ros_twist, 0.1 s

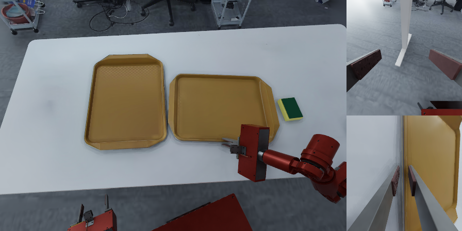R 488 -161 31, 57 14 -81, 80 -34 50, 17. L 489 395 -164, 75 -1 -66, 1 -100 2, 94. Base. Camera 373 130 711, 38 -19 -90, -37 -93 4

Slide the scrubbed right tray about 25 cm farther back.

right_twist: {linear: {x: 0.000, y: 0.000, z: 0.000}, angular: {x: 0.00, y: 0.00, z: 0.00}}
right_gripper: {position: 0.000}
left_twist: {linear: {x: 0.000, y: 0.000, z: 0.000}, angular: {x: 0.00, y: 0.00, z: 0.00}}
left_gripper: {position: 0.094}
cmd_vel: {linear: {x: 0.000, y: 0.000}, angular: {z: 0.00}}
